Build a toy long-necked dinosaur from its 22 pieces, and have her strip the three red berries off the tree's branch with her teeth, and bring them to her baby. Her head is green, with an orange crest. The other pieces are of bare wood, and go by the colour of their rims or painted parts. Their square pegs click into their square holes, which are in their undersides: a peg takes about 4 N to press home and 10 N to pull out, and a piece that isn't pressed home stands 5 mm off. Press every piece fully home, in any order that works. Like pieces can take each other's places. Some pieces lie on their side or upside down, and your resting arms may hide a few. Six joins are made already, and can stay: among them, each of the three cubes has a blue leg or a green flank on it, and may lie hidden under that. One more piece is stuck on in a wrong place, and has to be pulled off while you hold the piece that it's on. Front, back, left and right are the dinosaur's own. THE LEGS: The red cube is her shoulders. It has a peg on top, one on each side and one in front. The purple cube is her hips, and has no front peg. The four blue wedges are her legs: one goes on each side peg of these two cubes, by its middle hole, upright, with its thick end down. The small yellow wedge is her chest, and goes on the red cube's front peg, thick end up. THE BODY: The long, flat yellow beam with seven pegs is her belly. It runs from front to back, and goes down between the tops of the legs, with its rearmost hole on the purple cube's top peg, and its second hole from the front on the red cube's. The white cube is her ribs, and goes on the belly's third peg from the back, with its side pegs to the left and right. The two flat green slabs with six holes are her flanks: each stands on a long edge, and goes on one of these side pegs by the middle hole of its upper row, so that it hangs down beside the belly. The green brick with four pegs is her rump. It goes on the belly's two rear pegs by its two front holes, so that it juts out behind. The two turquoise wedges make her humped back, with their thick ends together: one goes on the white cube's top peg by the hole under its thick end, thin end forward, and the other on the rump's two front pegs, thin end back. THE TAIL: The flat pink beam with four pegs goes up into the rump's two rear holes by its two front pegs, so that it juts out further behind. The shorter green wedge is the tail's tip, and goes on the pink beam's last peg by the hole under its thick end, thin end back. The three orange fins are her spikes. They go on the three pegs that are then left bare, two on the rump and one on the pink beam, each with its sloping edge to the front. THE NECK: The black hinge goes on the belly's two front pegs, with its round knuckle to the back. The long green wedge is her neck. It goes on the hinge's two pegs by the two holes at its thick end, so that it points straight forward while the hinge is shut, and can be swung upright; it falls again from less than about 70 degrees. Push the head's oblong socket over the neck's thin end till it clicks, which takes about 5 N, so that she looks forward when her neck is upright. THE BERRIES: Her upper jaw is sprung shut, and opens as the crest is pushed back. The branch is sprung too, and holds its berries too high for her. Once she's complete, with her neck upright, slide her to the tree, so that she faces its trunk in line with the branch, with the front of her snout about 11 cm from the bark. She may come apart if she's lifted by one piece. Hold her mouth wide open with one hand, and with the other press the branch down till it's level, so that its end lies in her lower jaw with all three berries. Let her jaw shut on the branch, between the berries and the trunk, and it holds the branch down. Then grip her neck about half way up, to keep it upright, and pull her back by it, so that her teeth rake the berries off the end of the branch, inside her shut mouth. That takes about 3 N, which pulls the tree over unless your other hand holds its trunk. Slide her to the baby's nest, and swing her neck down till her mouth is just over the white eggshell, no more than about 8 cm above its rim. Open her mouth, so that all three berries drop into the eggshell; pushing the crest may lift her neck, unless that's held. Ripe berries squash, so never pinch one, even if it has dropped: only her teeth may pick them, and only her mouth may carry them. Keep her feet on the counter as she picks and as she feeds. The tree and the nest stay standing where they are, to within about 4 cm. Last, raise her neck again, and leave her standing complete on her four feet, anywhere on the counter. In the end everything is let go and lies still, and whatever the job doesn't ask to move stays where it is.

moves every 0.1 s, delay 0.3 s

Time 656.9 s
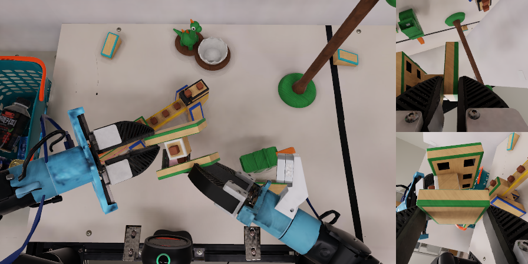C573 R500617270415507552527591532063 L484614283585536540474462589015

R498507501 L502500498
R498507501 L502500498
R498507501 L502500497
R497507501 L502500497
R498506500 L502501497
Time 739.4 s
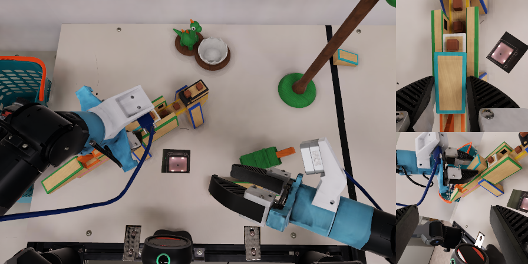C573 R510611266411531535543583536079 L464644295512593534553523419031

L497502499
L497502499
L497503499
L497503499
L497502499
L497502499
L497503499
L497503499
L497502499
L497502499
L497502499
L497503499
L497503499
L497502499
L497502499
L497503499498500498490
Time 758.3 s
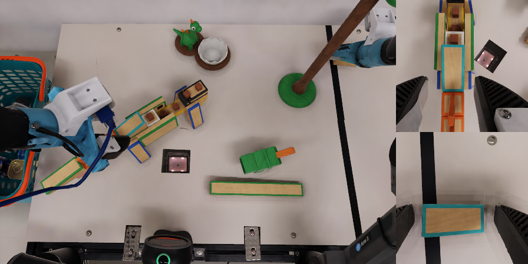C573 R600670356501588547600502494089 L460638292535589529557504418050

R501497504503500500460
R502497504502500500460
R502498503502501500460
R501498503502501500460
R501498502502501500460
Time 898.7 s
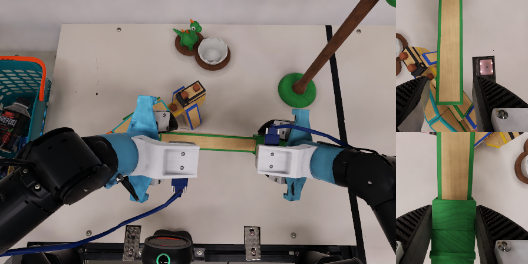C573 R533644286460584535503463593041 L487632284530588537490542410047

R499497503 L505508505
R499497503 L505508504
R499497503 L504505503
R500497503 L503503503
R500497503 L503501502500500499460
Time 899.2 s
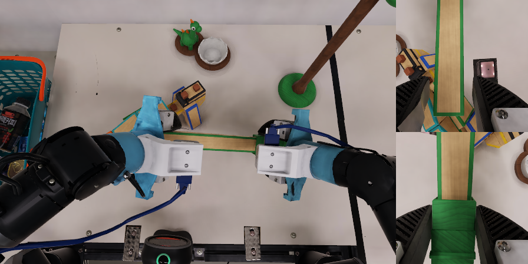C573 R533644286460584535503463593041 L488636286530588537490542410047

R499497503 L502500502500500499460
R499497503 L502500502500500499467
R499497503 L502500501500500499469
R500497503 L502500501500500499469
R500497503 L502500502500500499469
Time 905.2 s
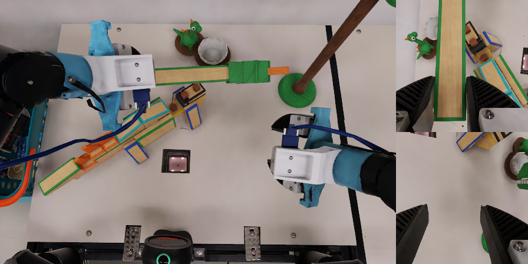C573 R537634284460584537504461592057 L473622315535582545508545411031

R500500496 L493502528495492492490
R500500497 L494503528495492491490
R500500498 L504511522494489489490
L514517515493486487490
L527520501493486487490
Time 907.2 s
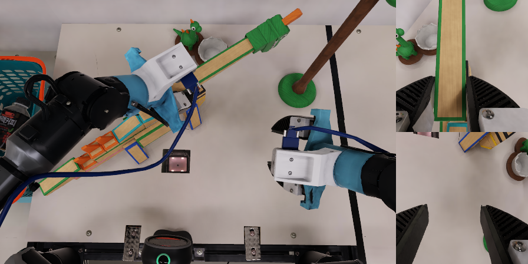C573 R537634283460584536503462592057 L493636314539579548555521419031

L505501497
L502500499
hold
hold
L500498501
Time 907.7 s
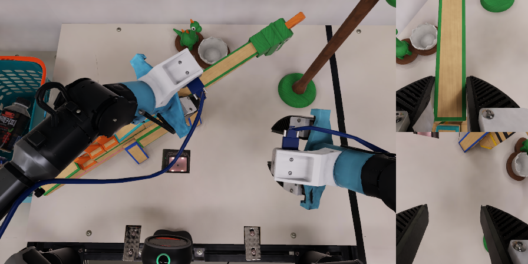C573 R537634283460584536503462592057 L496637312539579547556520420031

L500498501
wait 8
R497495504498503505500 L500502501500499499490
R493491509495507509500 L500503501
R489489513492510513500 L500504501
R487492515489512515500 L500505501
R487498515488513516500 L500505502501499499490
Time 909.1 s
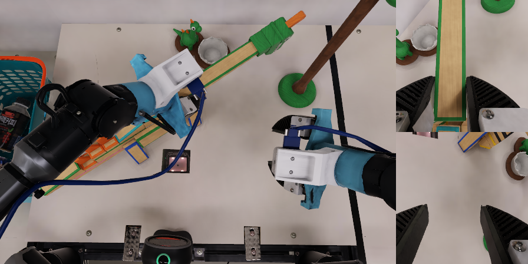C573 R537632284458583537507462592057 L495637313540578549556521420031

R487502516488513517500 L500505502
R485507517488513517500 L501505502
R485509518489512516500 L501504502
R488508516492510512500 L501503502
R490509514494508509500 L500503501
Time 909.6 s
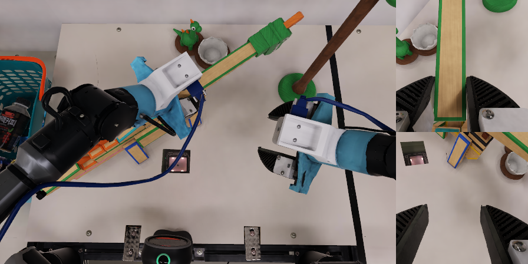C573 R532630289447578533530481594057 L495639313540577550557522421031

R492510512495507507500 L500504501
R492511510496505506500 L500505501
R492510508496505505500 L500504501
R492509507496504504500 L500504501
R492509507496504504500 L500504501
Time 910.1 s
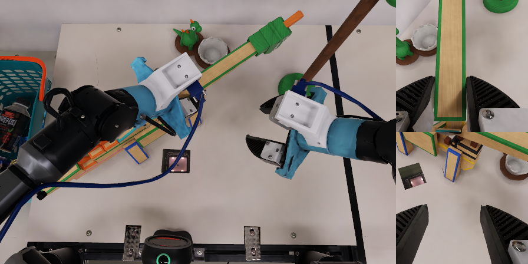C573 R528632295441574533542493591057 L495639314540577550557522421031

R492510507496504504500 L500505501
R494509506497503504500 L500505501
R495508504498502503500 L500504501
R497506502 L500504501
R498506502 L501504501
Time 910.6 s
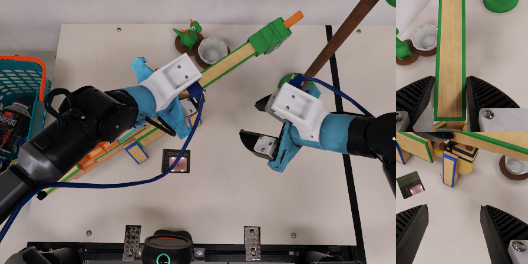C573 R526634297439572533546498589057 L495639314540577550557522421031

R499506502 L501504501
R499506501 L500504501
R499506501 L500504501
R499506501 L500504501
R499506501 L500504501
R498506501 L500504501
R499505501 L500504501
R499503501 L500503501
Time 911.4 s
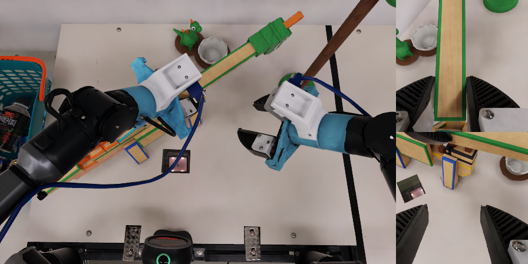C573 R525634297438571533547500588057 L495639314540577550557522421031

R499502500 L500502501
R499502500
R499502500
R499502501
R499502501
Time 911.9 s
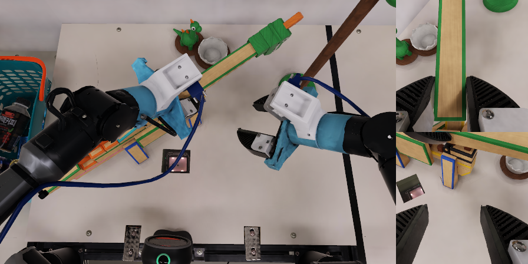C573 R525635297438571533548500588057 L496640314540577550557522421031

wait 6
L500501500
L500502501
L501504501500500499490
L501505501
L500507500
L499509499
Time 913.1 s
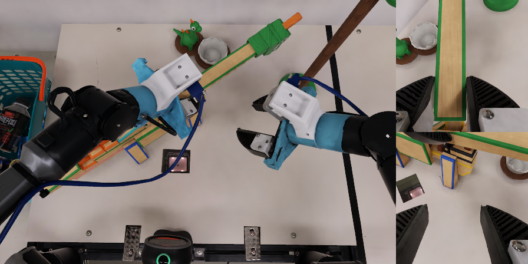C573 R525636298438571533547500588057 L496640314540577550557521421031

L499508500
L499506501
L499504502
L500502503
L500502504
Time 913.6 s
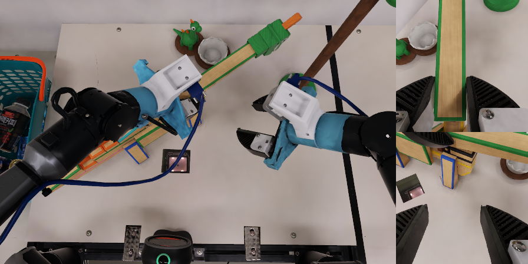C573 R525636298438571533547500588057 L496642314541577550558521421031

L501502504
L501503504
L500503504
L500503504
L500503503
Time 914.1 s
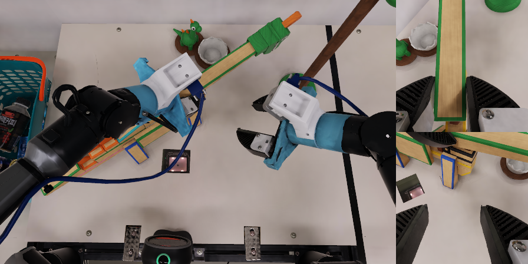C573 R525636298438571533547500588057 L496642316541576550558521421031

L500503501
hold
hold
hold
hold
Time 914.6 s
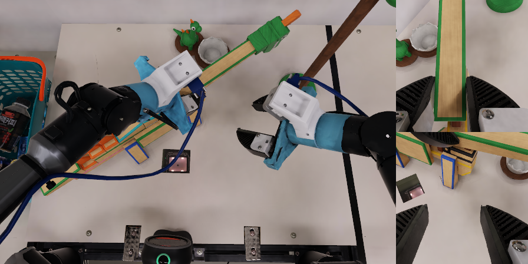C573 R525636298438571533547500588057 L496643317541577550558521421031

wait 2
L500502501497500501490
L500503502494500501490
L500503501492500502490
L501503501490500502490
L501504501489500502490
L500504500489500501490
L500504499490500501490
L500504498490500502490
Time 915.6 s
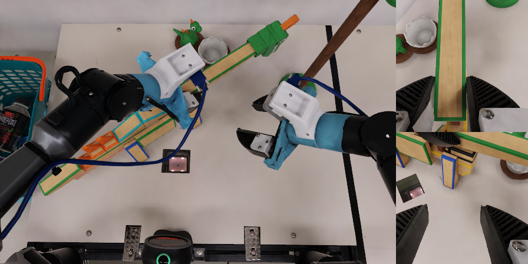C573 R525636298438571533547500588057 L496643317539583541557514419031

L500503498492500502490
L499503497493500501490
L499503497496499501490
L499503497
L499502497
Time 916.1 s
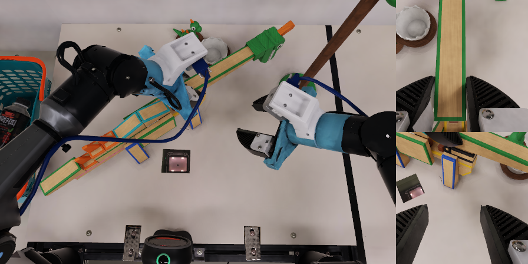C573 R525636298438571533547500588057 L496644317537588531557505418031

L499502497
L499503497
L499503497
L499503497
L499502497
L499502497
L499503497
L499502498
L499502497
L499502497
L499503497
L499502497
L499512497497500501490
L498521496496500502490
L495532491492501505490
L492544485488501507490
L490553480485501509490
L488561476483502511490
L487563473482502511490
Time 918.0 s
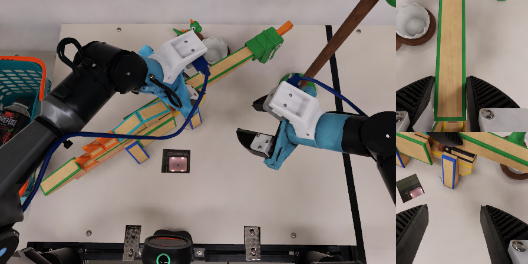C573 R525636298438571533547500588057 L496644317537588530558504418031

L485568471481503513490
L485567471481503512490
L485564471481502512490
L485562471482502512490
L485561471482502512490
L485562471482502512490
L485562471482502512490
L485562471482502512490
L485562471482502512490
L488548477486502509490
L491535483490501506490
L494526488493501504490
L497517494496500502490
L498506497498500501490
L500494500501499499490
L499496499
L499498499
L499498499
L499498499
L499498499
L499498499
L499498499
L499498499
L500498499
hold
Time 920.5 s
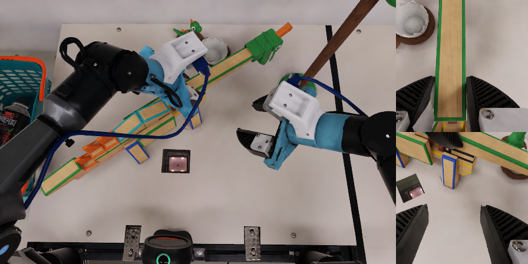C573 R525636298438571533547500588057 L496645317537588529558503418031

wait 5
R504502504498506499493 L500499499500500500521
R508503509497512499493 L500500499500501501521
R513504514496518499500 L494489495500501501517
R516504517496522499500 L488482490
R516502517497521500500 L480476487499499501500
R514499515498520501500 L474474486499496501500
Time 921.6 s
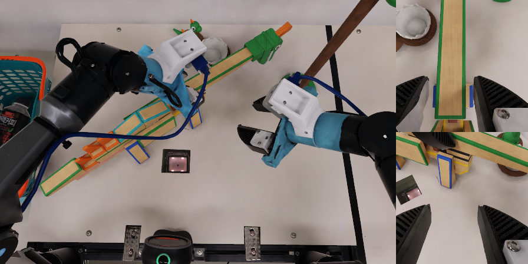C573 R527637301443573538558503581051 L496642317538587532558504419051

R513497513500518502500 L472477486499494501500
R512495513501517502500 L468482486500492501500
R511493513502516503500 L465486486500490501500
R511491514502516503500 L464487486500489501500
R509492510502511502500 L474495490499492502500
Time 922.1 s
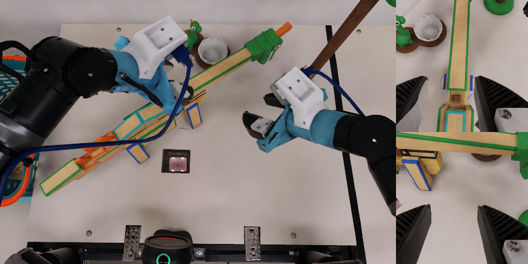C573 R531638306452573548575507565051 L488627314539584539564506424051

R509491510503512503500 L473496490500491502500
R509488512504513503500 L468496489500489501500
R509487513504515504500 L465493489501488501500
R510485514505516506500 L462490491502486500500
R510482515506517507500 L461490491503484499500
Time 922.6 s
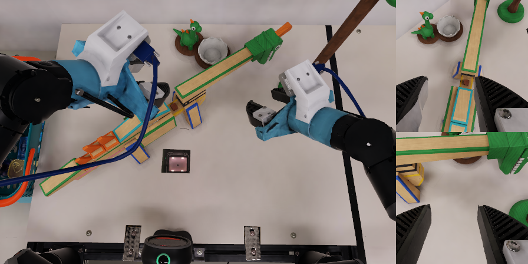C573 R534637310458571556586510551051 L477618310534580548575507435051

R508483514506514507500 L467495492502486500500
R507481514507514508500 L466496494503485499500
R508480514508515509500 L463495494504484499500
R506482512507513508500 L468497496503486500500
R507483513507513510500 L466496496504485500500
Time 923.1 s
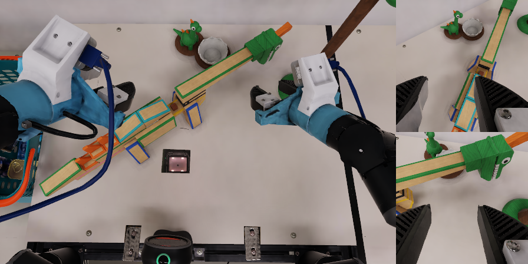C573 R536633316465565567593516533051 L463610306526575561588508453051

R506484514507514511500 L463495496504484499500
R505486511506511510500 L470498497503487499500
R504489512505512512500 L468496496503486499500
R504494513505512512500 L465495495504484499500
R504496511504511511500 L470497496503486500500
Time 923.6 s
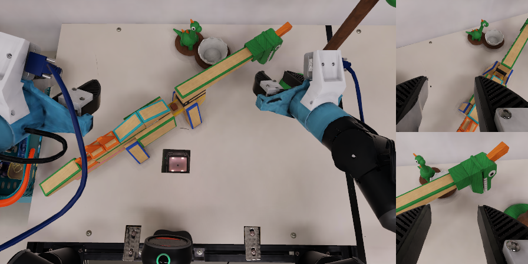C573 R538629321470556577595528516051 L449604303515568572596506474051

R503499511503511512500 L467495496503486500500
R502499512502512512500 L464493495502485500500
R501499509502509508500 L474498496500489501500
R502498505502505504500 L484505498498494502500
R502497503502502501500 L493508500497498503500
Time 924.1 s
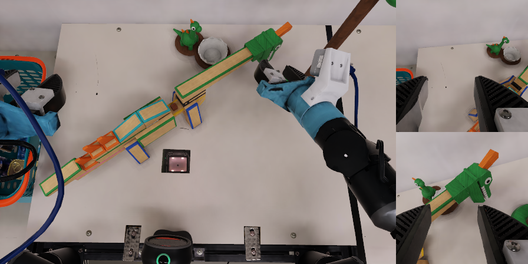C573 R538629325474549583590543503051 L437597301504560580600502494051

R502497502 L496510501496499503500
R502497501 L497511501496499503500
R501497501 L498511501496499503500
R501497501 L498511501496500503500
R501497501 L498511501496500504500
